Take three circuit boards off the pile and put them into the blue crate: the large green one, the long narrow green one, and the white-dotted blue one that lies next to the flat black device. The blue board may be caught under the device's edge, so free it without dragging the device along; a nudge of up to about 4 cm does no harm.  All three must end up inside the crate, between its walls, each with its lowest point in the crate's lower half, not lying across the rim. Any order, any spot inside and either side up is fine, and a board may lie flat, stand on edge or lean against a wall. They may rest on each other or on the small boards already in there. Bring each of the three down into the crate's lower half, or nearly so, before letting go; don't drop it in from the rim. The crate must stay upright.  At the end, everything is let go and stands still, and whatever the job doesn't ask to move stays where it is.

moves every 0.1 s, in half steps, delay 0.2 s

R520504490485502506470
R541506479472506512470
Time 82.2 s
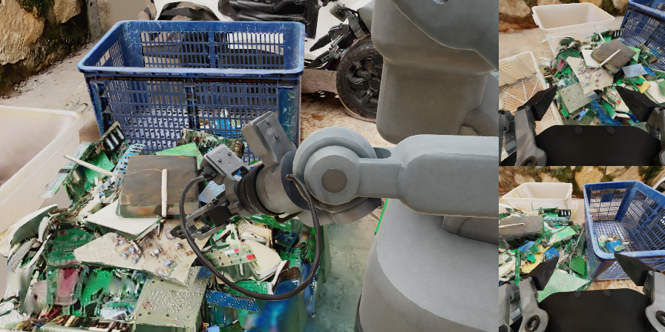C532 R538625571420559512511496599102e678575514 L482630418439561551561495579101e618578362

R550526486466508508464
R543538484466508506479e516464496
R536548487467508503482e515470515
R534562482462506498491
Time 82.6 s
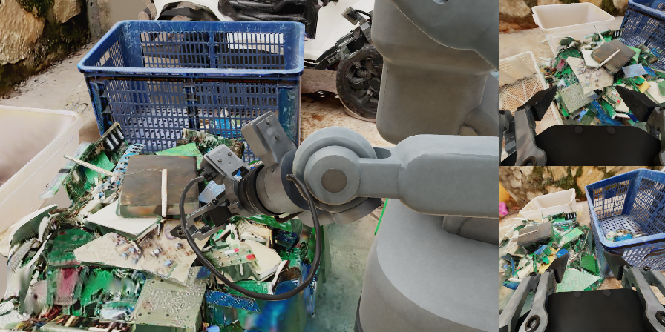C532 R545627567416554502514520597060e679573510 L482630418439561551561495579101e618578362

R527564482463504500492
R524564484463504500495
R520564485463506500495e497504534
R517564484463506500500e497502540
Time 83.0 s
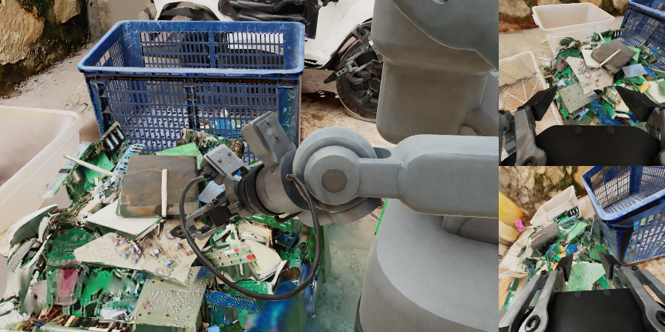C532 R551640563415552490517545588048e680571513 L482630418439561551561495579101e618578362

R521568483462504498500
R519566483462504498500
R515566485463506500500
R515566485463506500500e485516547
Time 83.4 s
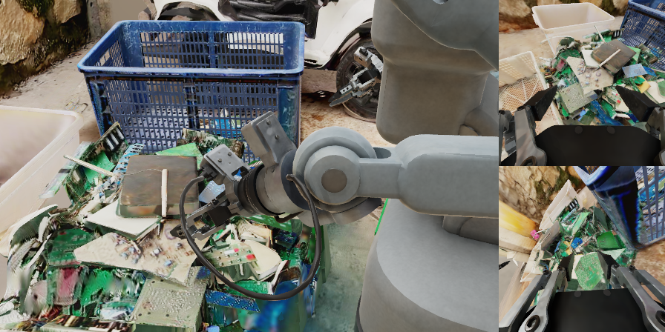C532 R554652559415548479520567572046e678573521 L482630418439561551561495579101e618578362

R517568484462504498500e485512558
R519570483464502498500
R519570483464504498500
R515568485464506498500e472528546
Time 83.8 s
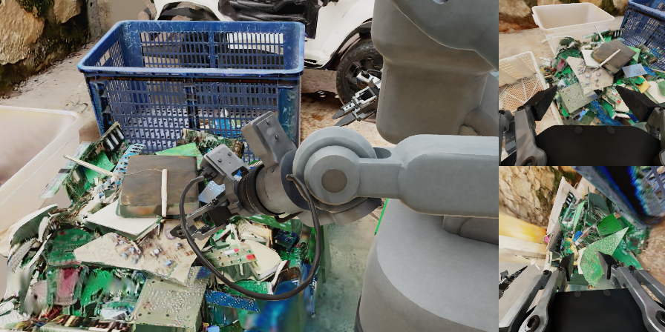C532 R557665555414541470522583551046e675577529 L482630418439561551561495579101e618578362

R510542492478504498500e482508546
R511540491482500499500
R509538490478502500500
R510542492480504498500
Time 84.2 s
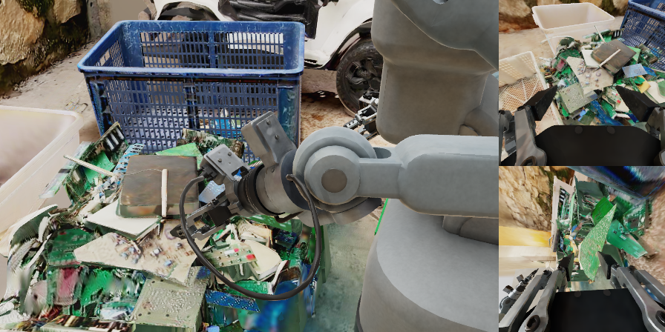C532 R560675553413535464523591533046e670582536 L482630418439561551561495579101e618578362

R505524496488502498500e485502532
R503518497491502499500e488498538
R506522493491500499500
R507522491489500500500
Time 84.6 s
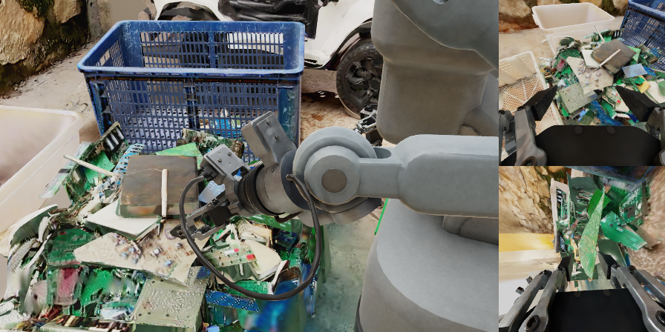C532 R561680552413531463524594523046e666585540 L482630418439561551561495579101e618578362

R505518496491500499500
R503514497493500499500e487500525
R501512497494502500500e488498529
R504514494494500500500
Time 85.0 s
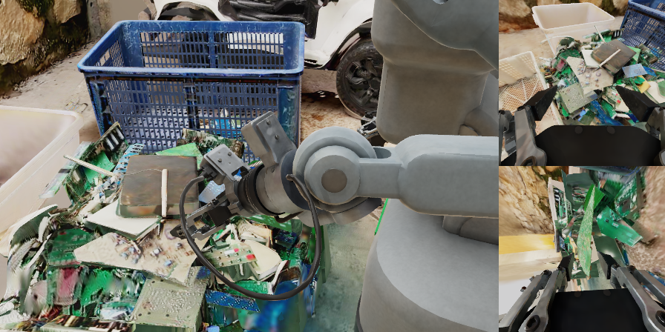C532 R562684551412529461524596517046e664587543 L482630418439561551561495579101e618578362

R503514492493500499500
R501512497
R499506498e493500514
Re495498513
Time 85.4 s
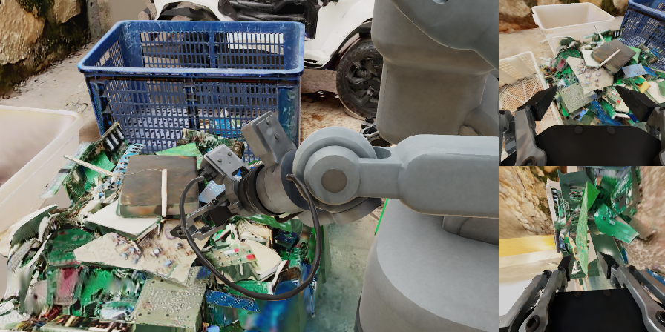C532 R562686550413528460525596513046e662587546 L482630418439561551561495579101e618578362

hold
hold
hold
hold
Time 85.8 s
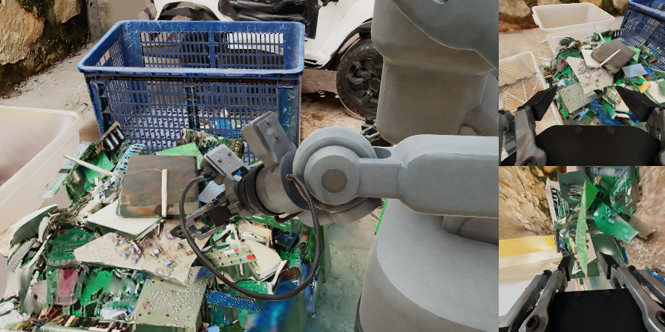C532 R562686550413528460525596513046e661588547 L482630418439561551561495579101e618578362

R479506491498500501500
R458512483
R450514478
R453510476
R458508476e482514508
R460508478e481510512
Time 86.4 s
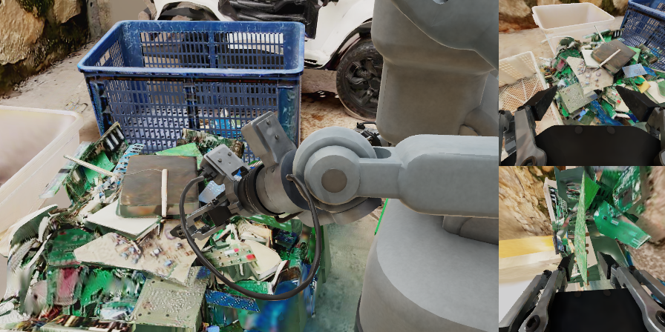C532 R554690547412528460525596513046e658591547 L482630418439561551561495579101e618578362

R472506484
R480502489
R484502494
R485502491
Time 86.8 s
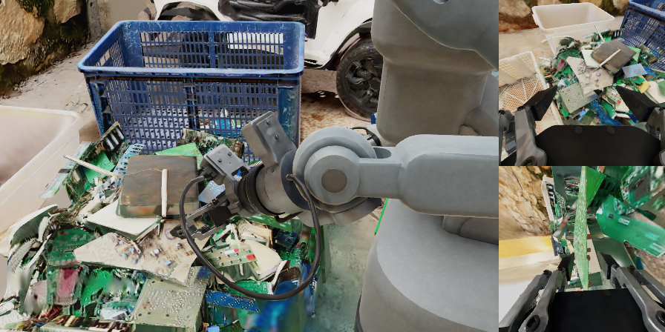C532 R549691544413528460525596513046e655593548 L482630418439561551561495579101e618578362

R491500495498500501460e494498516
R498500496498500501460e495494519
R504502498500500500467
R503504497502500499483
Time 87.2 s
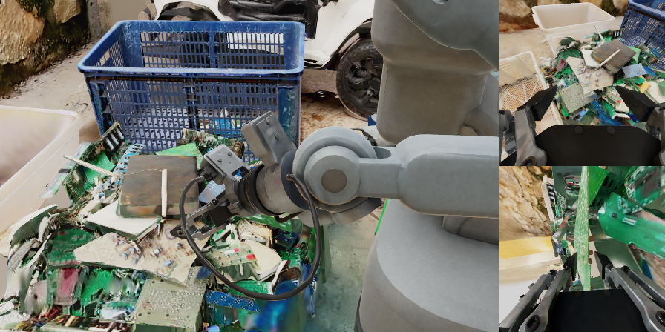C532 R546691543412526460523597511017e655593548 L482630418439561551561495579101e618578362

R510486498501500497484
R517468499499500498484
R525446498e535444527
R528434495500498500487e540430529
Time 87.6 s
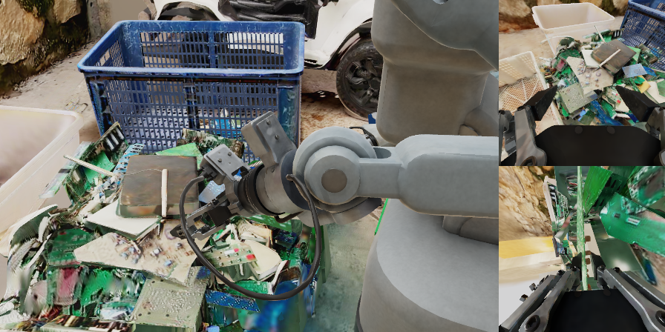C532 R548687543412526461523597511014e657589551 L482630418439561551561495579101e618578362

R528430488500498500488
R521428487500500500488
R511456491500498500488
R502482495
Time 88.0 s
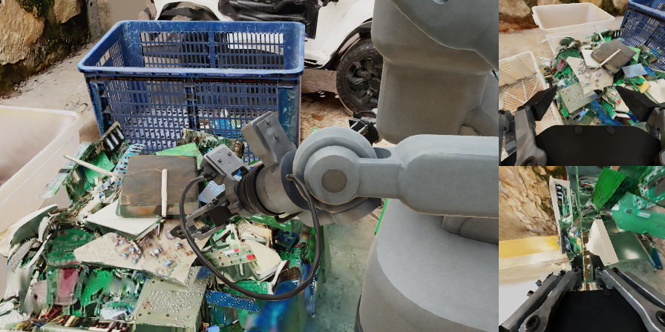C532 R553675543412527461525596512013e663579554 L482630418439561551561495579101e618578362

R497496499
R498496501
R500496500
hold
hold
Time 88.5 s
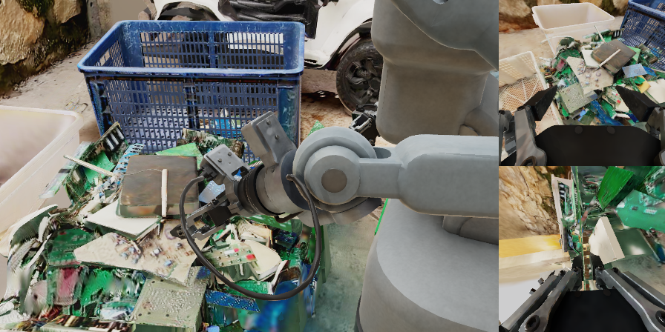C532 R553673542412527460524596512013e666574555 L482630418439561551561495579101e618578362

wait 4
R492468497499506503490
R486438493499510507490
R480408484499512509490
R476394484499514509490
R474382480498514510490
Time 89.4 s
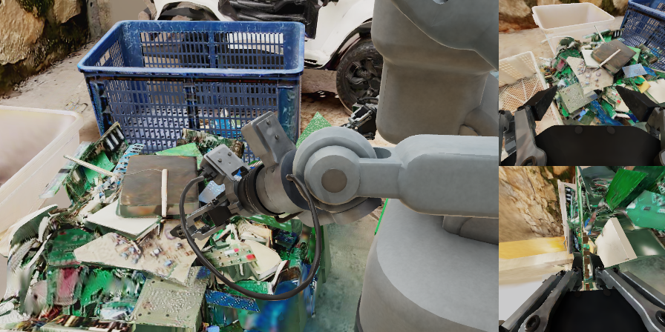C532 R551662541409524466522597510013e669569554 L482630418439561551561495579101e618578362

R475382482496514510490
R469384493496518510490e538454452
R464388508497520508490e537460443
R457398533495524504490
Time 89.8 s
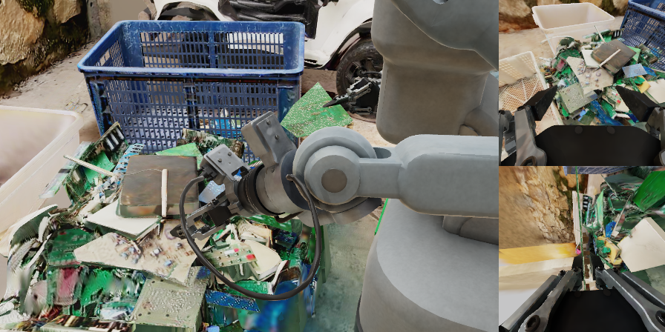C532 R545639539404517476516599506013e676557549 L482630418439561551561495579101e618578362

R452410550494528500490
R457434553493524499490
R462450548493520499490
R466466553495520498490
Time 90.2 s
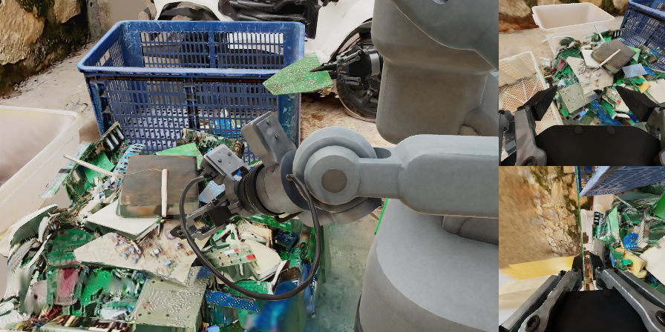C532 R537621548402516492516599498013e681553541 L482630418439561551561495579101e618578362

R467468555495520498490
R464472560496520495490
R464474560496518495490
R464476560494518496490
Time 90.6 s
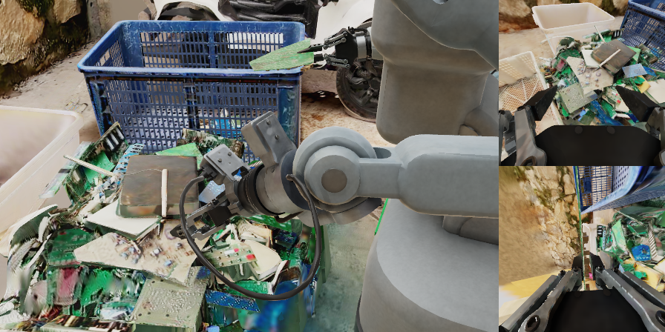C532 R531617560402520506519598490013e681554540 L482630418439561551561495579101e618578362

R465480562494518496490e489538500
R465482562494518496490e484544504
R465484567494520496490
R464486565493518494490
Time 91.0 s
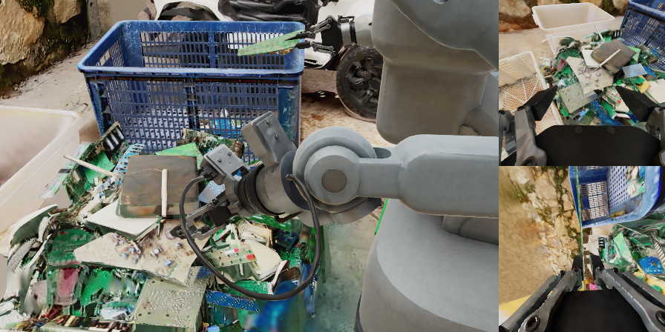C532 R524614573405525518521596482013e678560542 L482630418439561551561495579101e618578362

R465486562495516493490
R464488565495516493490
R463492563493518494490
R464498565495518493490e456558525
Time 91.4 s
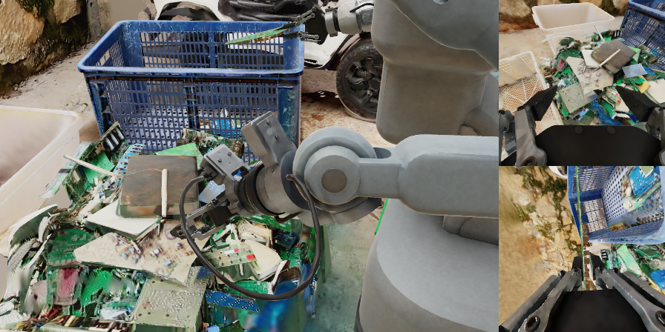C532 R518613586410531529524593474013e673569546 L482630418439561551561495579101e618578362

R465504562494516492490e453562522
R464506565492516492490
R462508564492516492490
R461514562494514490490
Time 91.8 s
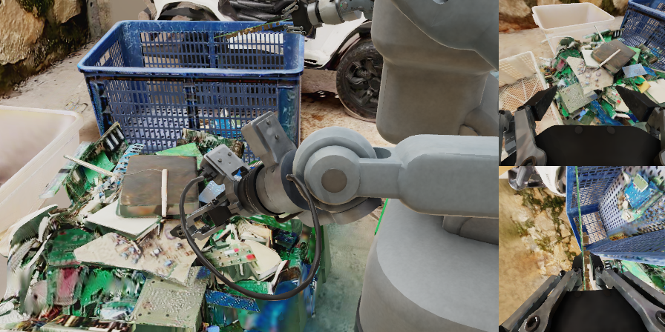C532 R512614599416539538526590466013e664578553 L482630418439561551561495579101e618578362

R461520557494514490490e432554528
R461526557494514490490e429562517
R460530554492514490490
R461534553493510488490
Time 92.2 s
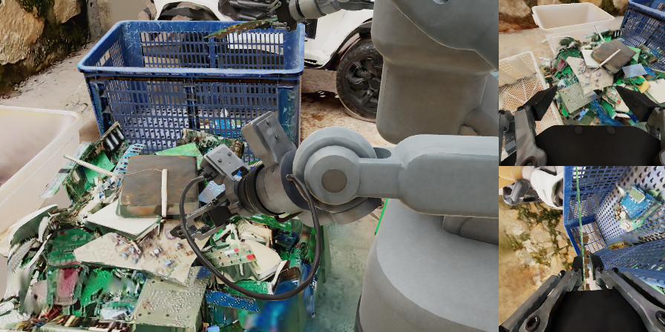C532 R505618610424547544530586459013e651586562 L482630418439561551561495579101e618578362

R462540548494508485490e428536524
R465546545494508485490e427542511
R462550540491508489490
R465554536494506485490
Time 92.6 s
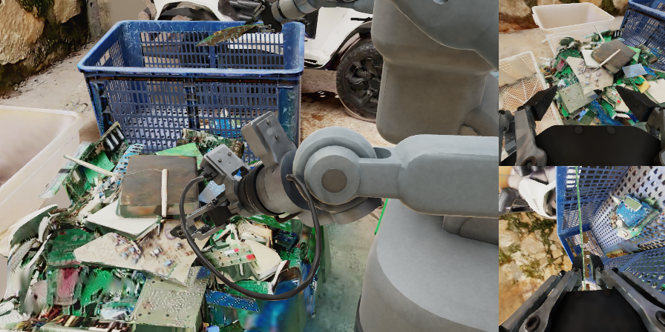C532 R498626619432557546536581453013e637592567 L482630418439561551561495579101e618578362

R467560531494504485490
R470562526494502485490e437528500
R472564522494502485490e436532492
R471568514493502488490
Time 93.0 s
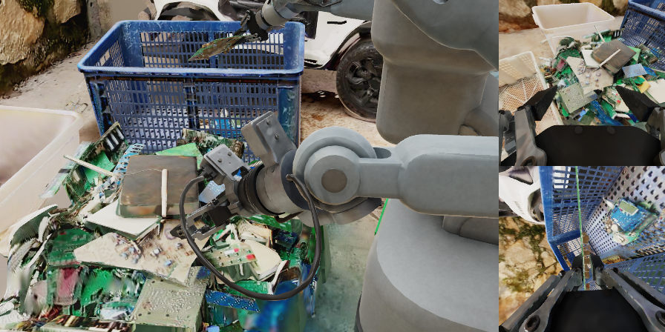C532 R492637626440565546543575450013e625596570 L482630418439561551561495579101e618578362

R473566513495500487490
R476570510494498485490
R474570511496498484490
R474570511496498484490e437520489
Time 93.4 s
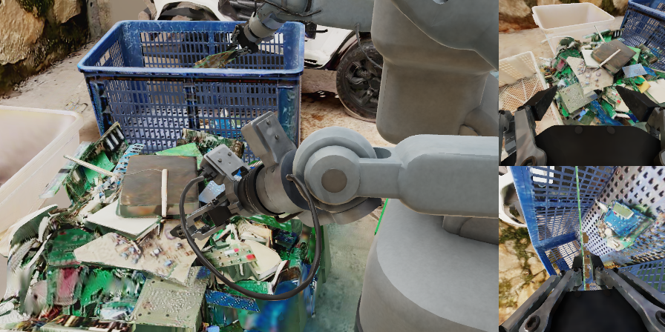C532 R486651629446572543549569447013e613600570 L482630418439561551561495579101e618578362

R475570508494498485490e436520486
R475570508492500486490
R477568512494500485490
R485542506496500491490
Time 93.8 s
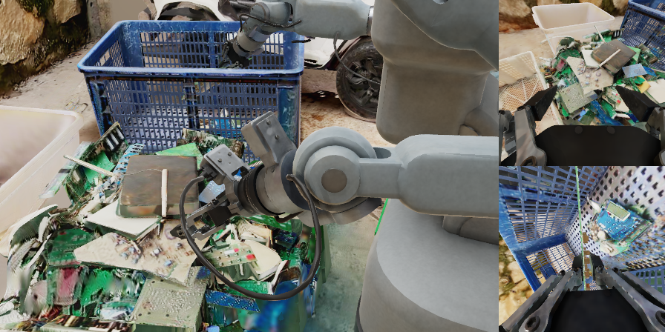C532 R482664631453579540557562445013e602602569 L482630418439561551561495579101e618578362

R487538505497500493490
R485540506496498491490
R484542502496498491490
R487534505497500493490
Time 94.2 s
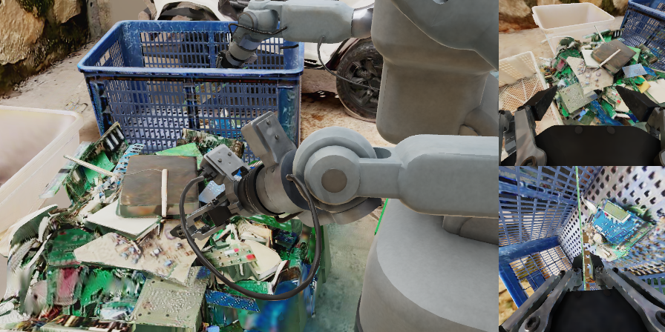C532 R478673632458583537561556445013e594602568 L482630418439561551561495579101e618578362

R491528504498500494490
R493522503
R493518503500500496490
R494514500
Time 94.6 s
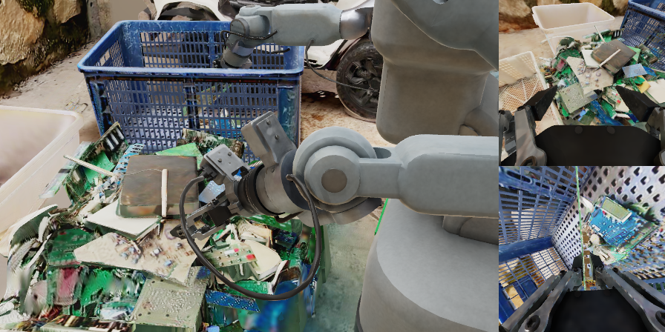C532 R477679633461585536563553444013e587602568 L482630418439561551561495579101e618578362

R493510499498500496540
R495512498498498496540
R493514499498498496540
R496516500498500496532
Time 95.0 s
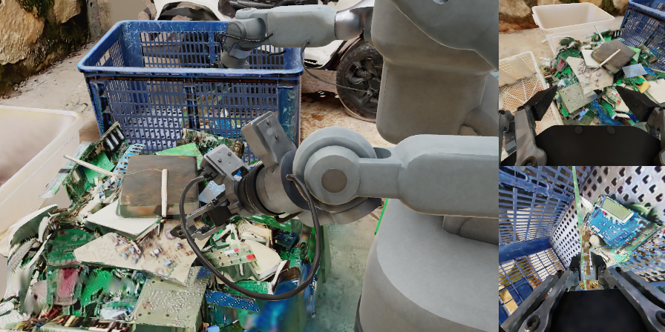C532 R475681634462585536565552444038e584601568 L482630418439561551561495579101e618578362

R497510499499500498519
R499504498500500500509
R498502496
R500504496
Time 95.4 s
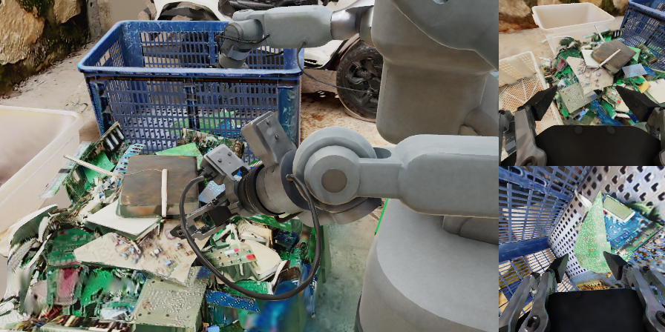C532 R475682634463586535565551444069e583601568 L482630418439561551561495579101e618578362

R500504496
R500504496
R501502497
hold
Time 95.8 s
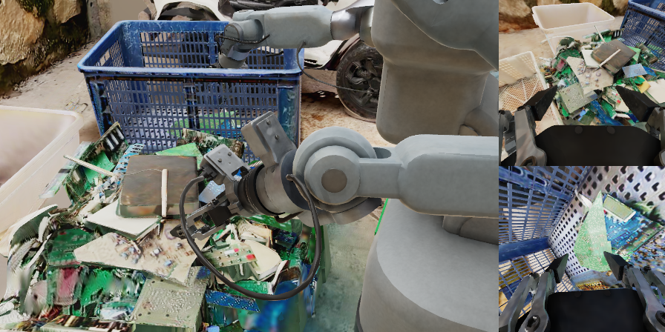C532 R475682634463586535565551444069e583601568 L482630418439561551561495579101e618578362

hold
R504472490500488496500
R508444482501478493500
R508412482504470494500
R508402473504464494500
R507398471504462494500
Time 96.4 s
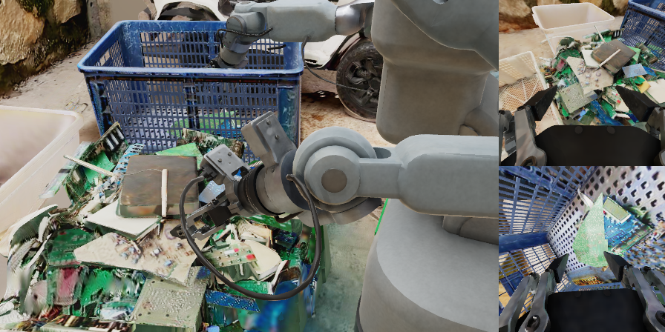C532 R477673630463588530575548453069e588598572 L482630418439561551561495579101e618578362

R507400471504462494500
R507400471504462494500e523474525
R506398474504462494500e516472524
R505402470507464495500
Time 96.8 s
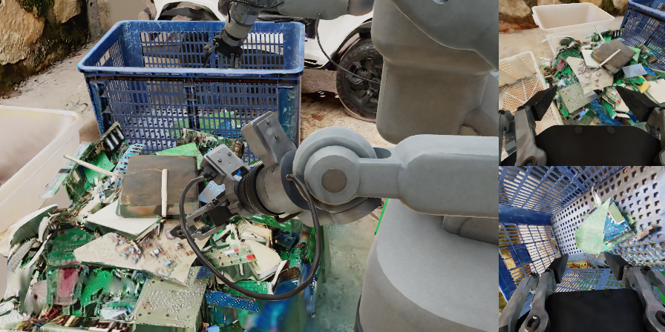C532 R479655624461590521587543477069e594591579 L482630418439561551561495579101e618578362

R506408472508464494500
R503420460510462494500
R502428458513464495500
R501440450513464495500e508456529
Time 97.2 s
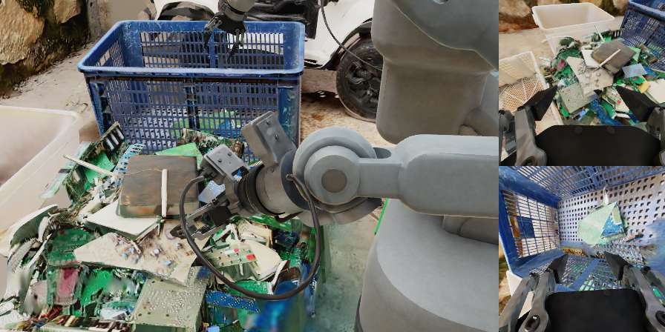C532 R481637617461591515592538504069e597585584 L482630418439561551561495579101e618578362

R500448448514464492500e506452530
R501458445517464493506
R497464441517466495506
R498472438517466493506
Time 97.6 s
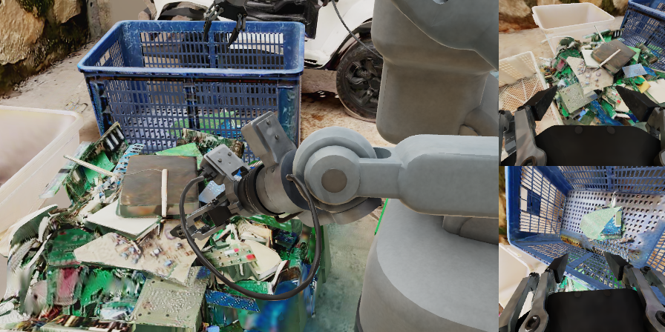C532 R481627606462592514590532531071e598578589 L482630418439561551561495579101e618578362

R495474437519466494500e495460519
R494482433520466496505e494458522
R497488436522466495500
R495496431522466495505
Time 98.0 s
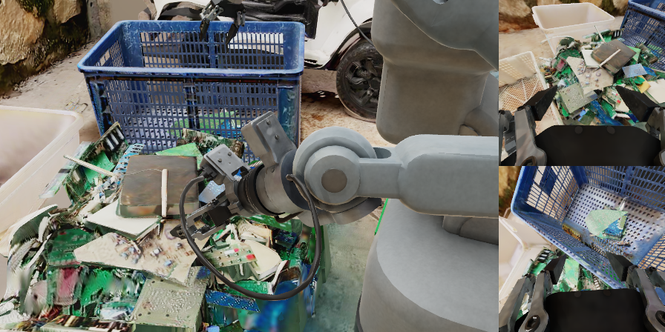C532 R480623594463591517581522555078e596574591 L482630418439561551561495579101e618578362

R493498427520468496500
R493502425520468496505e475478508
R492504428522468495500e474472511
R496506432523466497505
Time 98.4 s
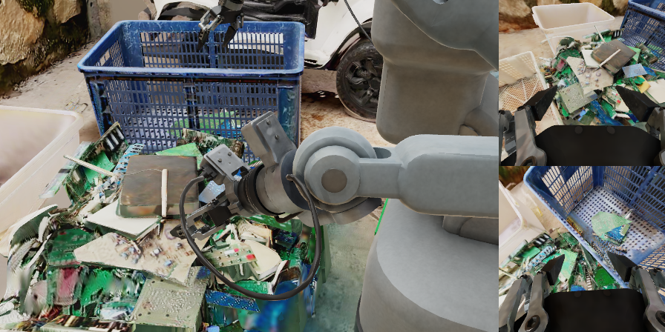C532 R478623579462590522566510574083e592573591 L482630418439561551561495579101e618578362

R496510428520466496500
R498512427516466496505
R499512429516466498500e474482504
R502514432516464498500e475472508
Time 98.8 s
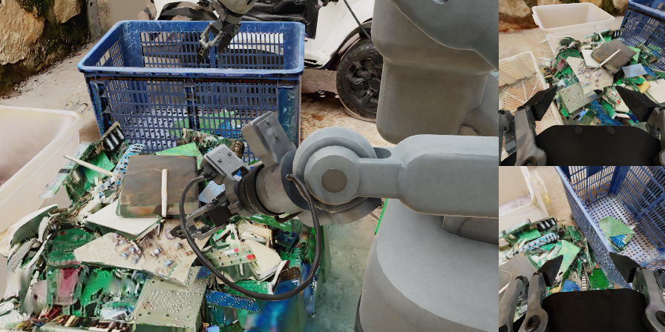C532 R477625565459587526547496588088e587570591 L482630418439561551561495579101e618578362

R504516431516462496500
R505520435511464495500
R506522432509464496500
R509524438508462494506e483474507
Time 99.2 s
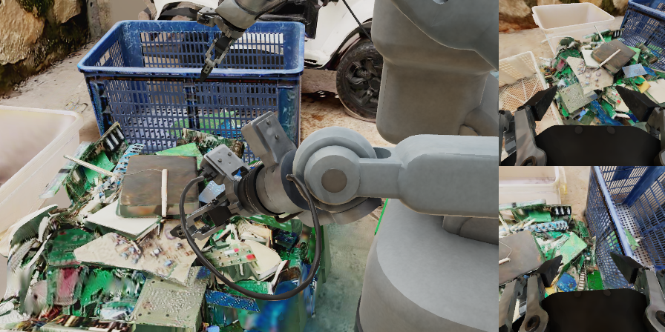C532 R477628551454586523522486596090e583568592 L482630418439561551561495579101e618578362

R514528436506462493506e478452514
R514524451507462495505
R517528452504462494500
R519528457504464494500
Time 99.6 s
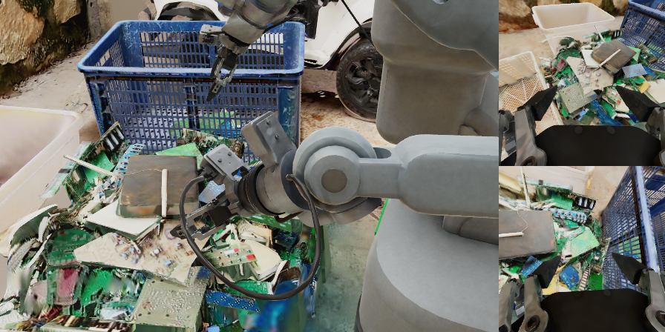C532 R479634537452587513494482598096e579562593 L482630418439561551561495579101e618578362

R519528462501462493500e472422510
R521530463499462492500e474424506
R519530473500466494500
R521534472499466492500
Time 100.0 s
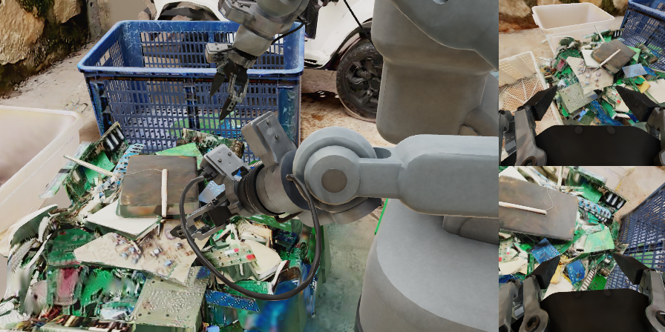C532 R483640526454589499466483593097e574549595 L482630418439561551561495579101e618578362

R524536470496464491500e477458497
R521532472496464491500e474460494
R520534474498466490500
R517532473497468493500
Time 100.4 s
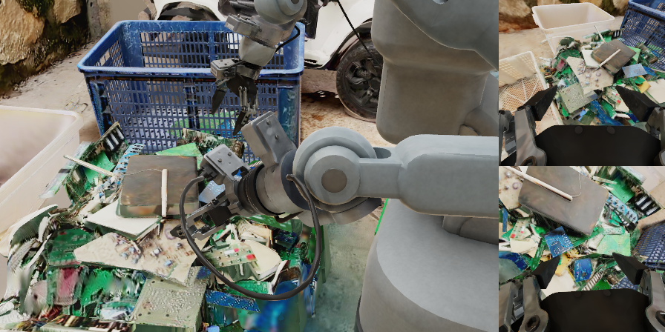C532 R488647517462591484441489580097e570542594 L482630418439561551561495579101e618578362

R515528479497472493500
R511522485498480494500e461462484
R506516489498484496500e457454481
R507514495501484497500
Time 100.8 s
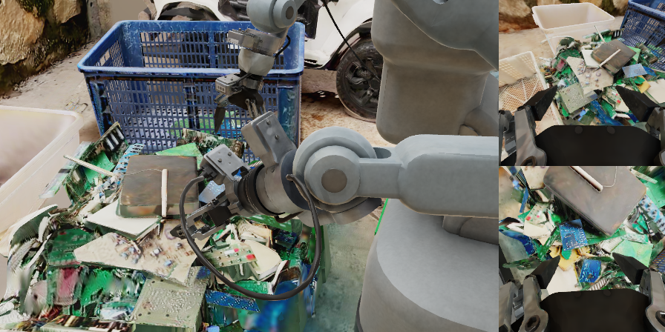C532 R492653510471592474426495567097e564538592 L482630418439561551561495579101e618578362

R503512497501488497500
R504510494499490498500e471472482
R500506496499492498500e468464481
R503506501501494497500
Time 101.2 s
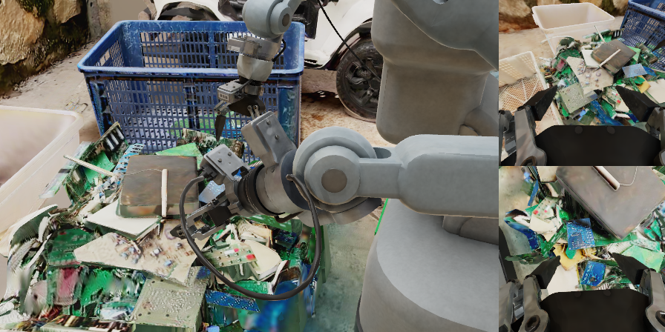C532 R494656507475592470419497559097e558533589 L482630418439561551561495579101e618578362

R500506500500494500500
R503508497500494500500e479480485
R502508495499494498500e473476481
hold
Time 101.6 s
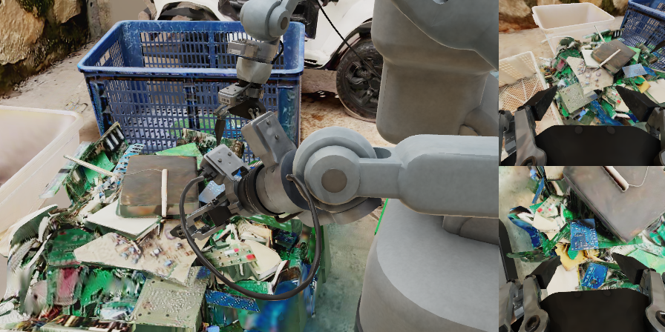C532 R495658506478592468416499555097e554529587 L482630418439561551561495579101e618578362

R497500508
R497498503
R496498502
R496498502
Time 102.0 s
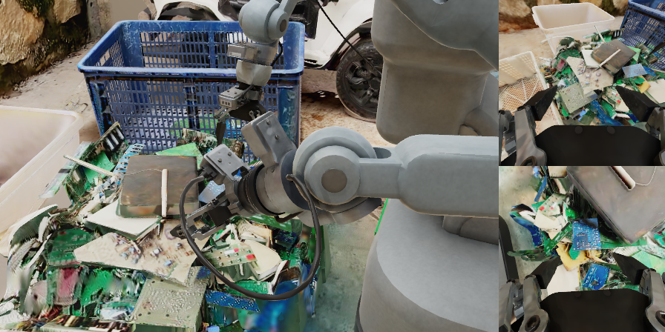C532 R495658506479593468415499553097e551527585 L482630418439561551561495579101e618578362

R496498502
R496498502
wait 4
R491522495
R482544488
R488550486
R490544487
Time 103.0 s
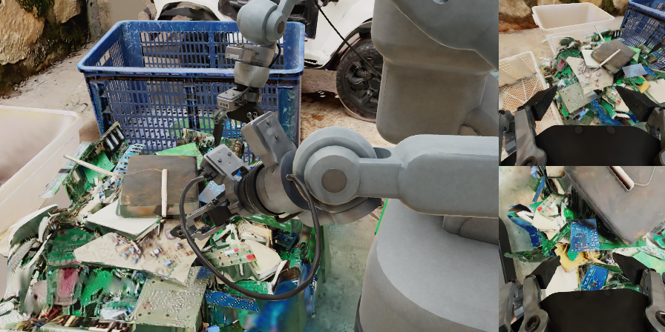C532 R493662505479592468415499553097e549529583 L482630418439561551561495579101e618578362

R494530490
R495520493e480506484
R496514495e483500485
R498516501
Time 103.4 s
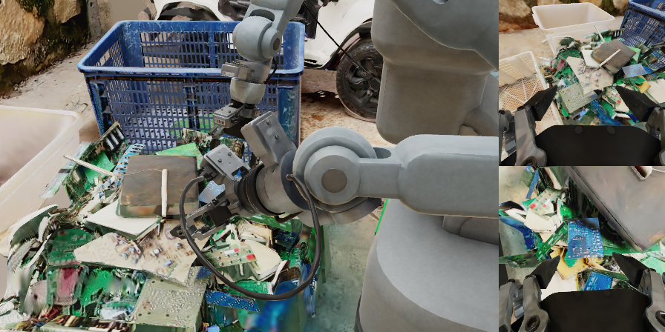C532 R491668502479592468415499553097e545534580 L482630418439561551561495579101e618578362

R497516499
R500518496
R501512497502500499460
R502506499503500501460
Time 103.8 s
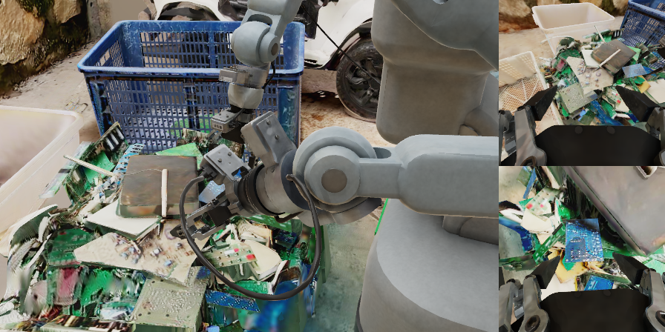C532 R491671502479592468415499553097e543534579 L482630418439561551561495579101e618578362

R503502501501500502460
R504502500500500500460
R504504500499500498460
R504504500499500498460
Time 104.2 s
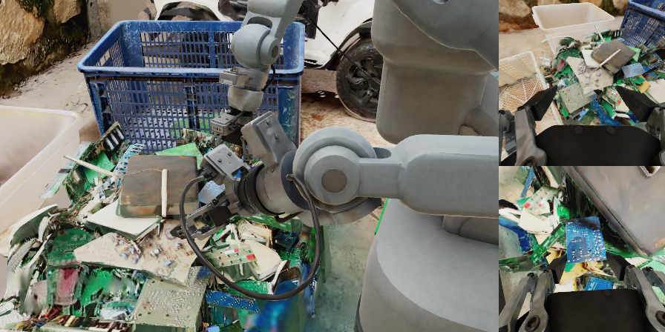C532 R490671502478592469415498553072e542535578 L482630418439561551561495579101e618578362

R516494508
R531486517
R532464526
R526446526
